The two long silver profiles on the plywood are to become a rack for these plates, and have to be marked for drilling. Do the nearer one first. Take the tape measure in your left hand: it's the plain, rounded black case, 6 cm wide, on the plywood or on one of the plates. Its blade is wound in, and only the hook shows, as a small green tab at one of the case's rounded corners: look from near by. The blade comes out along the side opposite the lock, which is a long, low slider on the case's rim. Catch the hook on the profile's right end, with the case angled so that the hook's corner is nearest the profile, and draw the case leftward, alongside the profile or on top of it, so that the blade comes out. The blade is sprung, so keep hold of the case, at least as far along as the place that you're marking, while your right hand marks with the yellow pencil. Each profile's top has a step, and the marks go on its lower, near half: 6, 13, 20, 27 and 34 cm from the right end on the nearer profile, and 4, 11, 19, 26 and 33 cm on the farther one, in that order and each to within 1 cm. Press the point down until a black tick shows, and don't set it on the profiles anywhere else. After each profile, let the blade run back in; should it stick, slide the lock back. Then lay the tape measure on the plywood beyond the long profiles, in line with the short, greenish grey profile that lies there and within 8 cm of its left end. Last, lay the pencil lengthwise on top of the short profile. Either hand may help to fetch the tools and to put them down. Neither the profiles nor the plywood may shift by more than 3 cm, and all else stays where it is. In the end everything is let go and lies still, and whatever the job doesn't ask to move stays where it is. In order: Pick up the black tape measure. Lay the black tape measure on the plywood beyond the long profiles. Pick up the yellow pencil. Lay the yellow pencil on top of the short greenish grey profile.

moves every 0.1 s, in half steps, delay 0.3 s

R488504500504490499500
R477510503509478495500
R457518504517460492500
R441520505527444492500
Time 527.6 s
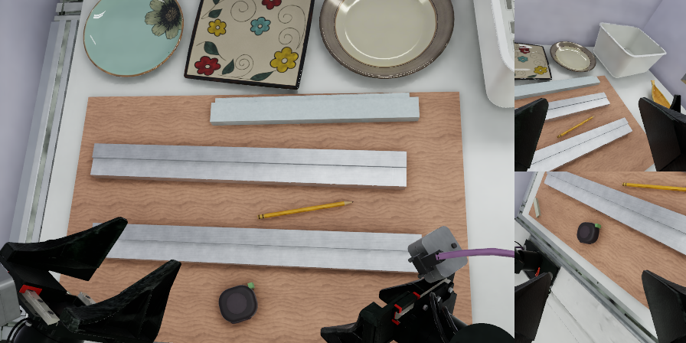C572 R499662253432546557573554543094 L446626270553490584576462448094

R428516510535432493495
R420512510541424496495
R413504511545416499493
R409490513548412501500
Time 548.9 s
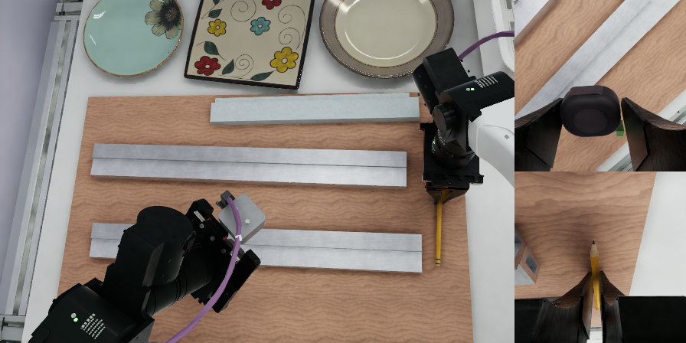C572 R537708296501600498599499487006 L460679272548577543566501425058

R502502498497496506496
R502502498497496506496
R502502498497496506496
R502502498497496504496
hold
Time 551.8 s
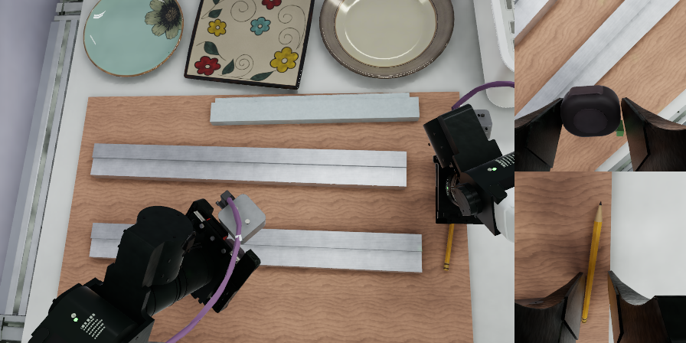C572 R542707289510595530599492492024 L460679272548577543566501425058

R463422573593500512500
R464424563579498512500
R466426554561498513500
R467428546544496515500
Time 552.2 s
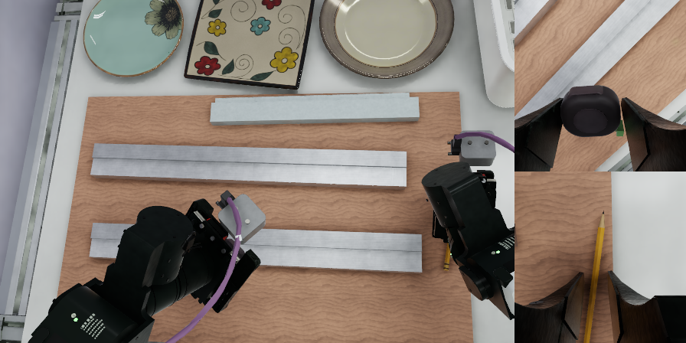C572 R541706292512575565599493490023 L460679272548577543566501425058

R466430541534496515500
R464436535528494516500
R466442527524494516500
R466446523520494515500
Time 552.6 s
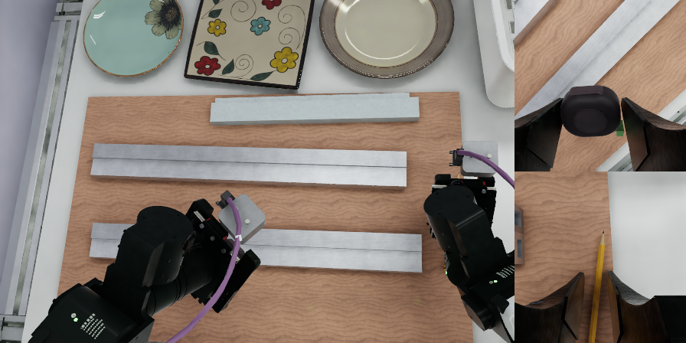C572 R541704296513561578599493488023 L460679272548577543566501425058

R471450520518494513500
R478460515515496510500
R482474512509496507500
R489492504
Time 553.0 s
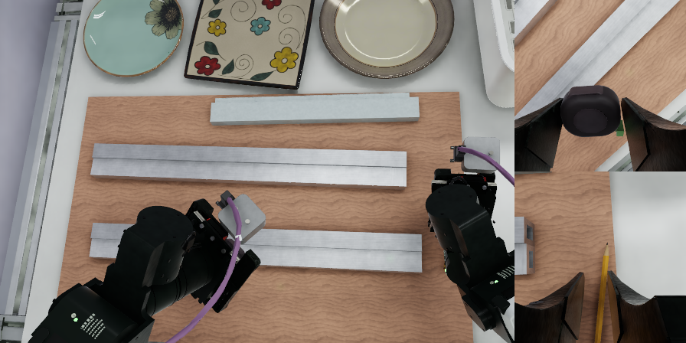C572 R540701298512557581599496488023 L460679272548577543566501425058

R494502501
R494502499
R496502499
hold
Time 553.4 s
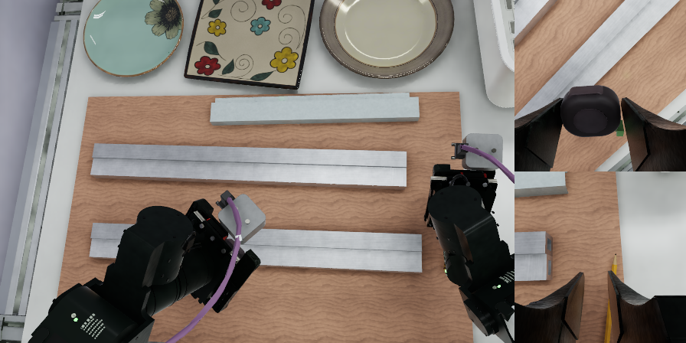C572 R538697300509552585599501489023 L460679272548577543566501425058

hold
hold
hold
hold
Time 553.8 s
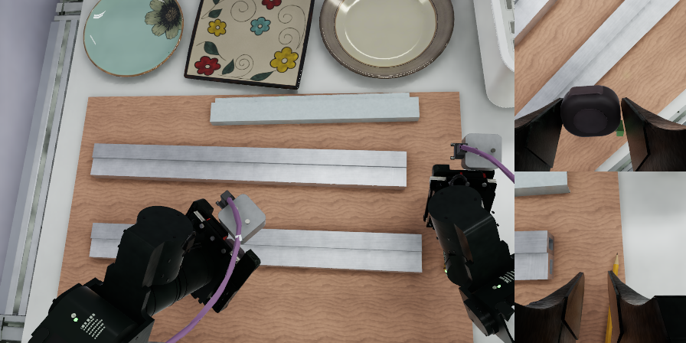C572 R538697300508552585599501490023 L460679272548577543566501425058

R515504492498512500500
R529506482498522500500
R535518479498526500500
R538524477500528500500
R533536481500522498500
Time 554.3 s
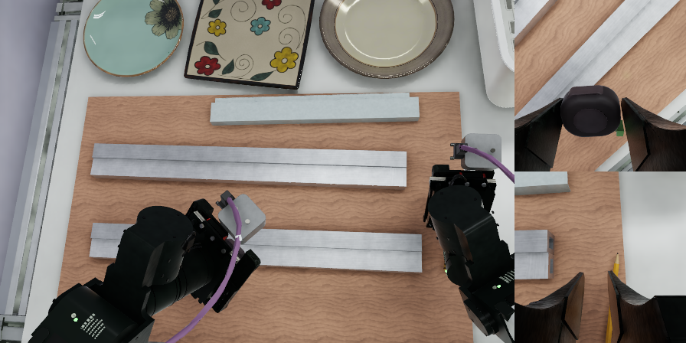C572 R538697299509553584599501489023 L460679272548577543566501425058

R529550482499516496500
R524560485499512496500
R520564487499510496500
R520548489501508496500
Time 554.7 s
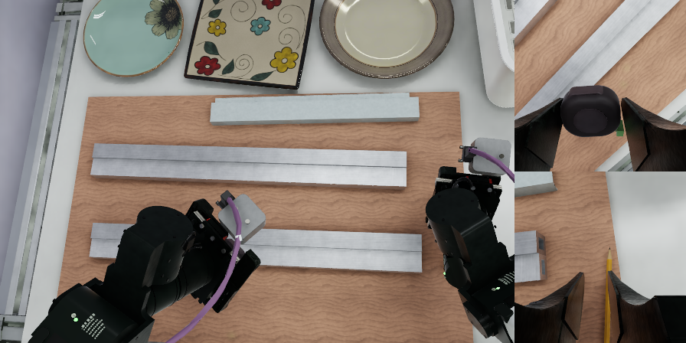C572 R540698298514553583598503481023 L460679272548577543566501425058

R518528490502508498500
R516520490500506498500
R516520488499506496500
R516520488499506496500
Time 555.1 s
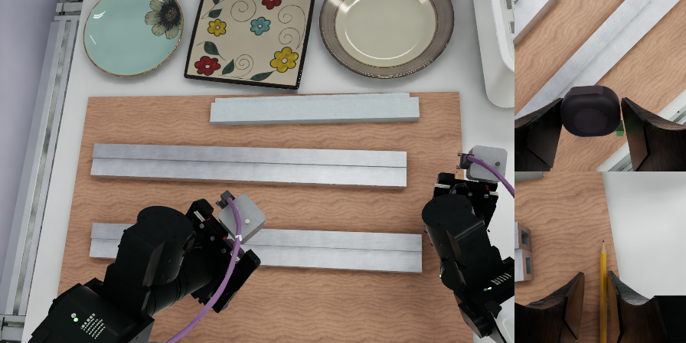C572 R541704298516553583598502479023 L460679272548577543566501425058

R516520486499506496500
R516520486499506496477
R513512492498504498477
R509510493496502497486
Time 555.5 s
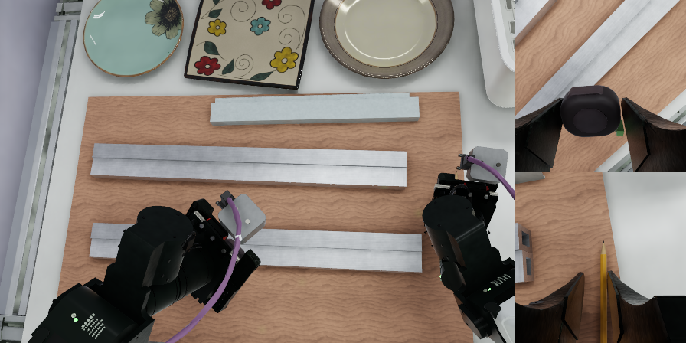C572 R541705298516553583598503479023 L460679272548577543566501425058

R505510495
R501510492
R501510492
R501488492
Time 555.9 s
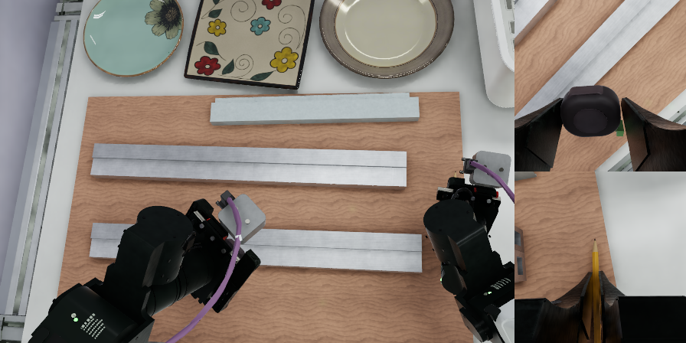C572 R542705297518552584597502477005 L460679272548577543566501425058

R503466492
R510434487485506506496
R517406482476510515496
R519388483463518529496
R528390476451524541496
R537430457436528547496 L531500507498498502490
R536468435424528549496 L564500516498496502490
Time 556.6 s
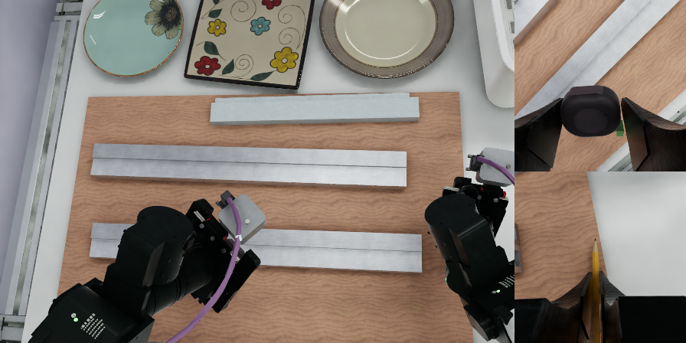C572 R544699295520558579596502474005 L460679272548577543566501425058

R532490422417528552496 L613498531495492505490
R524494421417528556496 L651484545500488502490
R517492424419528559496 L669472559504482501490
R515482425422528561496 L671470562504476501490
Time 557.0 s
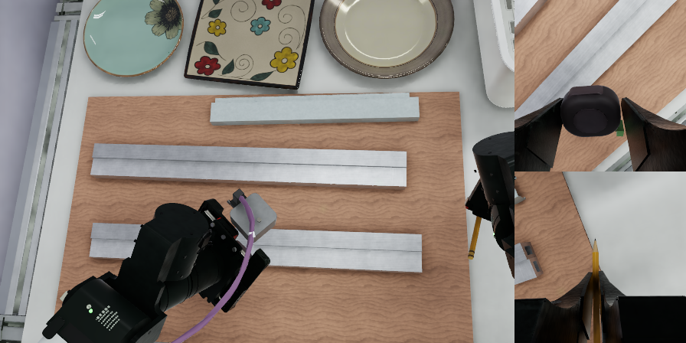C572 R551687294518578560589512456005 L464682272546580539565500424058

R511472429424528562496 L665472561502474502490
R508466432426530562496 L660476556499474504490
R506462434430530560496 L651484547497476508490
R503458436433528559496 L644490538494478513490
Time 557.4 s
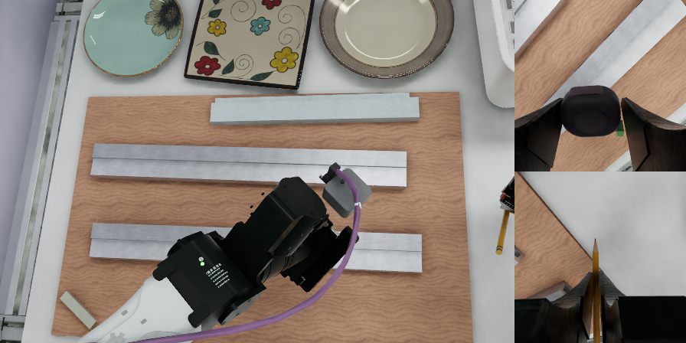C572 R558688287505597523576511436005 L491682278543583537566499425058

R498456443444524550496 L631506531492480515490
R493454452455520544496 L620518526491480517490
R485456463473510532496 L575550513491482517490
R483456477486504524496 L540574504493484519490
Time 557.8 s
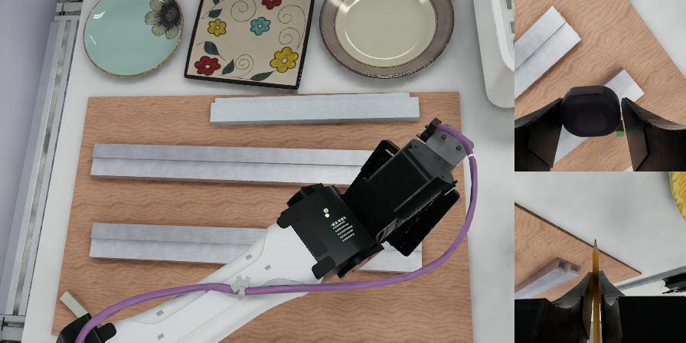C572 R563688281483598491561504421005 L520680288540583539571499430058

R484458487495500518496 L501584492493488519490
R489462494500500514496 L491576495498492514490
R490468497502498512496 L492552499503494507490
R490470497502498510496 L494540501506494503490
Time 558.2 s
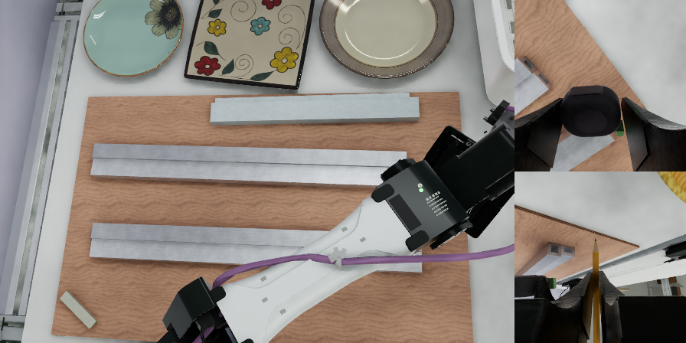C572 R563687277471593478556497417005 L537689292535586538575499434058

R494472499503500508496 L499516504506496501490
R496480499501500506496 L503496507508496497490
R498486498 L503488507508496497490
R498492498 L499490504506496499490
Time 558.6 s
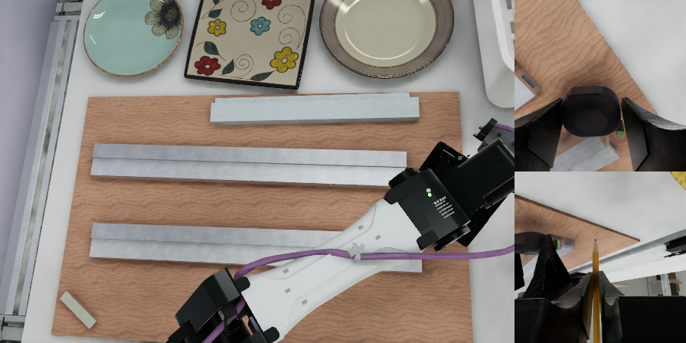C572 R562685276468592477556499417005 L535701290529589535576501435058

L496490501506496503490
L496488501506496503490
L494488499
L496490497
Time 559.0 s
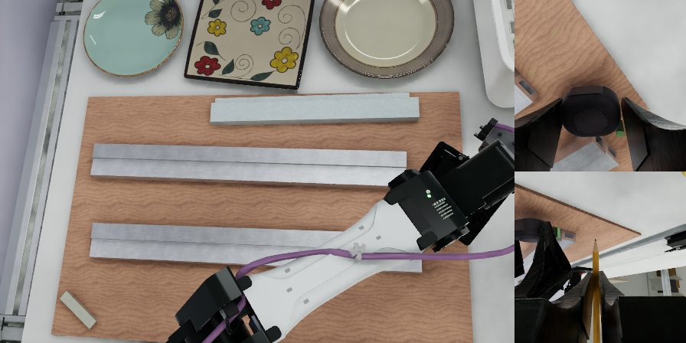C572 R562683276466591477556500417005 L536701291531588536576500435058

L497490495
L496490497
L496490499
L496492499
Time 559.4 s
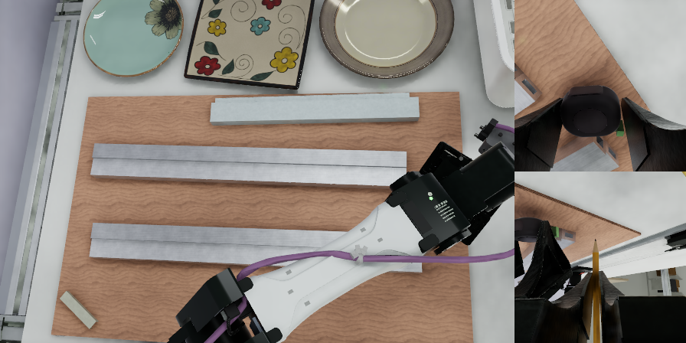C572 R562683276466591477556500417005 L536701291530587539577502436058

L496492499
L496492499
L498490500
L500490500
